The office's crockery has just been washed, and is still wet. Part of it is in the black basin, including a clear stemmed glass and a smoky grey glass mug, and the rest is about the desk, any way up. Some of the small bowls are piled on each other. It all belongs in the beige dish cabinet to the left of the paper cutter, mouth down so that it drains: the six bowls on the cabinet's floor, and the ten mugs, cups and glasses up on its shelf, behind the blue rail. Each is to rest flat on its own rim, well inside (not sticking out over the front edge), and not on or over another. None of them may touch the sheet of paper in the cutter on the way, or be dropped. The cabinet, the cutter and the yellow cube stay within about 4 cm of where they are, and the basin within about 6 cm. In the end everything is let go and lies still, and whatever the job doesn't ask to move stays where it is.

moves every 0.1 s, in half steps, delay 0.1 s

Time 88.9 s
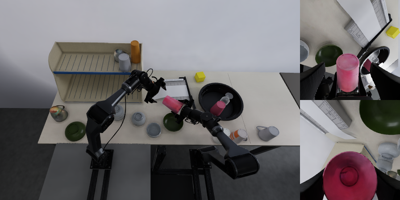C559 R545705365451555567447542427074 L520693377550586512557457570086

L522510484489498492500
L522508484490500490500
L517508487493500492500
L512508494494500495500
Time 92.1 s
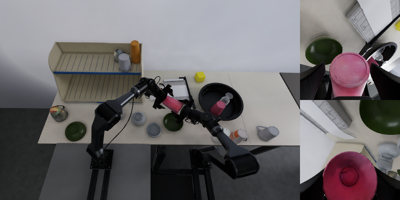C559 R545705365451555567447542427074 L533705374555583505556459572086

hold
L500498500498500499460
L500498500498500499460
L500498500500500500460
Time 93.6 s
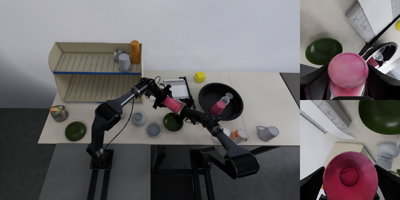C559 R545706365451555567447542426093 L533705373555583505556459572064

hold
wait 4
R514506491
R531512481498500499500
R546522464497498498500 L480492510505502504490
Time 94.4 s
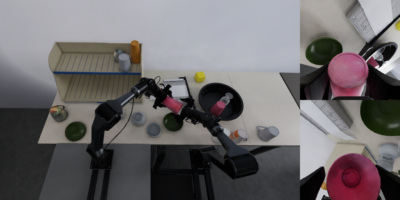C559 R546706366452555568446542427094 L533705373555583505556459572064

R550526450495496496500 L461484519510504507490
R546524447498494496500 L440476528516508509490
R544518450498494496500 L424468536519510511490
R538506456500494497500 L417466538520510513490
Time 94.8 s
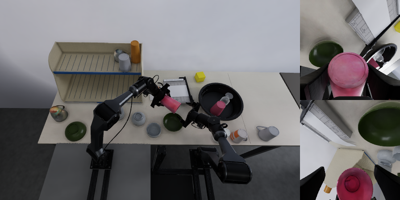C559 R556709360454558568445541427094 L528703376553585507558458569064

R534500461501494498500 L415470534519512514490
R530494463502494497500 L415470531521512515490
R527492463502494497500 L414468529521512515490
R513498470501488496500 L413468527521510515490
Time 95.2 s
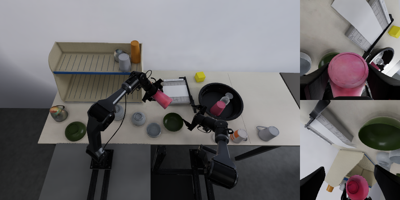C559 R563709356454557568444541428094 L517699381548587513564455562064

R498504479499484492500 L412472525518510516490
R491506486500482487460 L411474523518510516490
R492506491499482484460 L411478523517510517490
R492508491497480483460 L412476522519510519490
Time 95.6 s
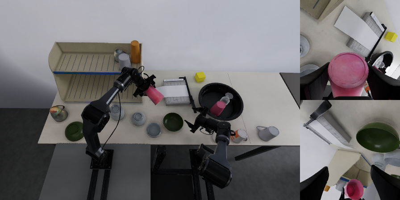C559 R565709353453559566450544425071 L503693387543588521571453553064

R493512490496480482473 L412476522519510519490
R494514491497480480486 L412472525521510518490
R496514492497480480500 L414470529521510518490
R496514492497482480500 L416472533521510518490
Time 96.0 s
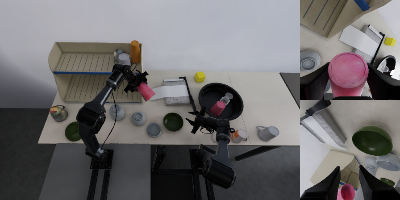C559 R563710351452564559463546420035 L490688391537588529577454544064

R496514492496480482500 L418470534521510518490
R498516493496480482500 L418466537524510518490
R498516493496482482500 L420462538524510518490
R498514493499482482500 L420460538523508519490
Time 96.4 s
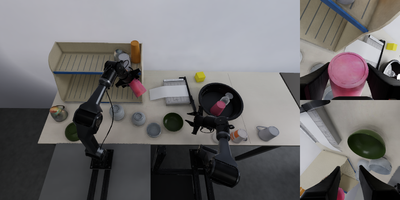C559 R562712350451570553476547415035 L478684397531588537583456535064

R499514492499482482500 L421458536523508519490
R498514493497480483500 L420456531523508519490
R499514494496480482500 L418456527522508521490
R499514494496480482500 L419454529522508521490
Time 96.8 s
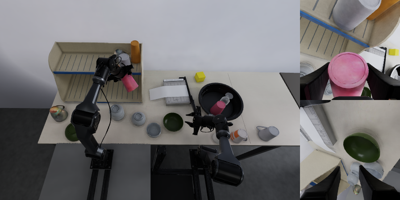C559 R561714349452574548487548413035 L468679402525586545587460528064

R499514494497480480500 L419452532525506521490
R500516493499482482500 L421458539525506521490
R500516493499482482500 L426464547525504521490
R499514494497482483500 L432466559526504522490
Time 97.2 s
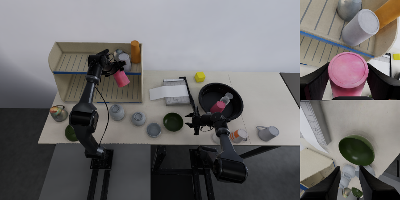C559 R561716348455579540504547412035 L454672408518582554592466519064

R499514494497482483500 L434474568526502522490
R499514494497482483500 L440486578525502521490
R501514496499480482500 L442490582525502521490
R500514497499480482500 L447494582525502521490
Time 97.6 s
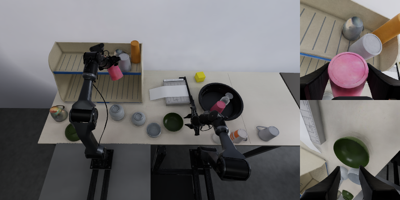C559 R560718346457584534517545412035 L445668418512576564595474514064

R500514497500480483500 L448494584525502521490
R501514496500482483500 L450496585526500519490
R501512496500482483500 L451498586526500519490
R501512496500482483500 L453500584526500519490
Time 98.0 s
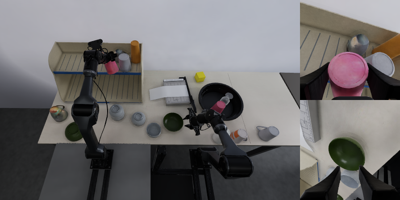C559 R560720345461587529530542414035 L439669431506568573598481510064

R501514498500480483500 L453500584525500521490
R501514498499480484500 L455502581525500521490
R500514497497480483500 L457502578525500521490
R500512497500480483500 L460502570523500519490
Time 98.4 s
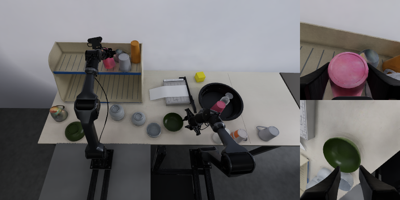C559 R559723344466591524543538418035 L433671444500560580599489508064

R500514497500480483500 L462500564523502517490
R502514497500480483500 L467498555521502515490
R501512498500480483500 L472498549519500514490
R501508498501486488500 L479494532513500510490
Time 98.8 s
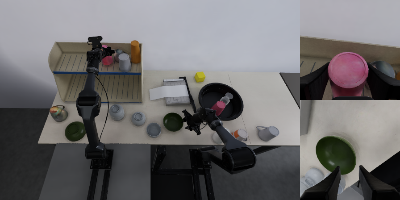C559 R559725343471594518555532423035 L429673454497552585600496506064

R500508500501488488500 L483494527512500507490
R500510500501486488500 L481496526512500507490
R502508501501488488500 L482498524512500507490
R502506501502488491500 L484502518508500506490
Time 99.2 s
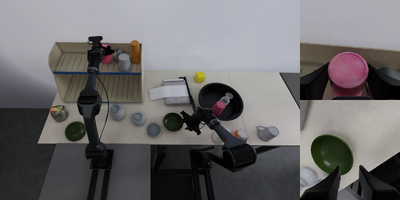C559 R559727342475596515563528427035 L427674458496547588600499505064

R502506501502490491500 L489508512505500504490
R500508500502488491500 L488512509
R500506500502490491500 L490514507
R500508500501486488500 L491518506
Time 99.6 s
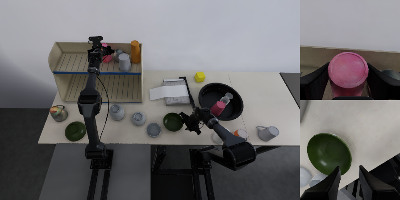C559 R559728342478597514568525431035 L427674460496545589600500505064

R500510500502484487500 L490524503
R500508503503488490500 L490522503
R500504503502494494500 L492522501
L490522500
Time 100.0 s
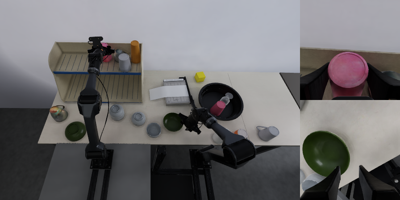C559 R559729341483598512574521436035 L427674460496543590600501504064

L491522498
L491522498
L490522500
L490522500
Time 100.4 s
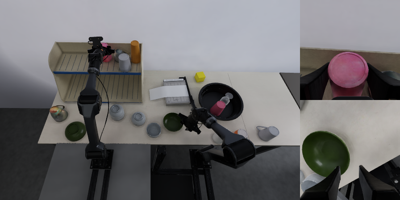C559 R559729341483598512574521436035 L427674460496543590600501504064

L493522500
L493520500
L493520500
L494518498
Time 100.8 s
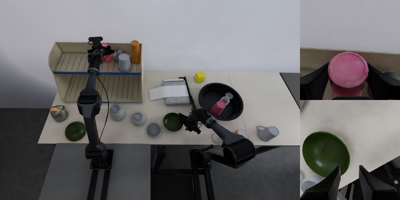C559 R559729342484598513574521436035 L426674460496542591600500505064

R498518503 L496518499494498501519
R495536504 L496516499496498502519
R494550505 L496516499496498499516
R493556502 L503490500
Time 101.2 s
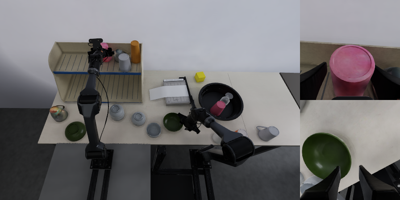C559 R559732343484598513575521437035 L425680460495547588600501505080

R492552501 L510442483511502498500
R493548500 L515416466516502499500
R494540498 L510420443512500501500
R495536496 L508430429510500500500
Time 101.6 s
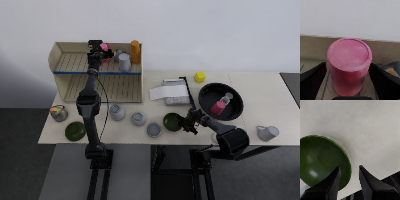C559 R558740344485598514574521436035 L425679456495548588600501506081

R496528495 L496456425507496500519
R498524493 L486476425506494502519
R499516492 L472488427508492503510
R499510492 L464494431508490503500
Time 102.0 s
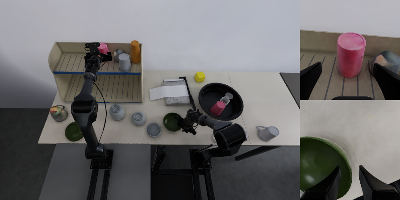C559 R557744345484598514574521437035 L424675443492548587600501508099

R500506490 L459496435508490503500
R500504490 L458498436509490504500
R502504491494500501465 L454502441509490504500
R502504491494500501465 L452506444509490504500
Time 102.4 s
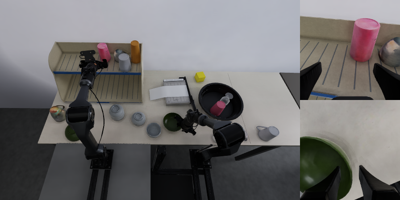C559 R557745345484598514574521437027 L416680431486549586599503514099

R502504491497500500481 L451508449509490504500
R502502491497500500495 L448508452511490506500
R502500494498500499495 L447510454511492506500
R502500494498500499495 L449510455511492506500
